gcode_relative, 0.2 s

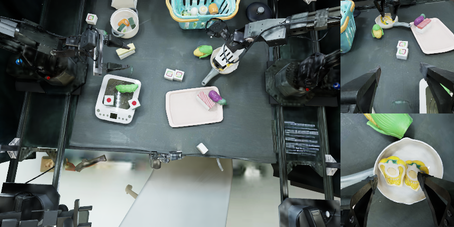R 72 -189 48, 11 13 -99, 74 -67 0, 60. L 18 176 145, 6 -95 -32, -100 -5 -6, 60. Camera -310 8 794, 20 1 -98, 5 -100 0

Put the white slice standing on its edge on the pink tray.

T1 G91 G1 X0.0 Y0.0 Z0.0 A0.0 B0.0 C0.0 S60.2
